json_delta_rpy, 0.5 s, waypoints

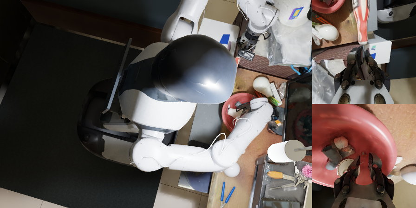R 454 74 39, 11 -1 -99, 35 -93 5, 24. L 307 376 209, -4 -25 -97, -99 17 0, 6. Camera 51 -291 1393, -7 24 -97, 97 26 0

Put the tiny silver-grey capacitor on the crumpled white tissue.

{"right": {"position": {"x": 0.2, "y": 2.0, "z": -23.9}, "rotation": {"roll": -0.3, "pitch": 3.9, "yaw": -2.1}, "grip": 0.19}, "left": {"grip": 0.00}}
